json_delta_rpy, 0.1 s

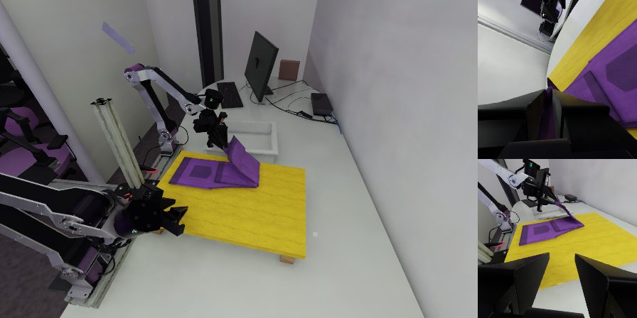R 231 -153 212, 34 77 -54, 91 -41 0, 44. L 308 115 221, 52 -81 -27, -41 4 -91, 13. Camera 436 -492 679, -10 76 -64, 99 13 0

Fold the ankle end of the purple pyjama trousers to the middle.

{"left": {"position": {"x": -5.3, "y": 0.4, "z": -9.2}, "rotation": {"roll": 0.3, "pitch": 3.2, "yaw": 0.0}, "grip": 0.00}}
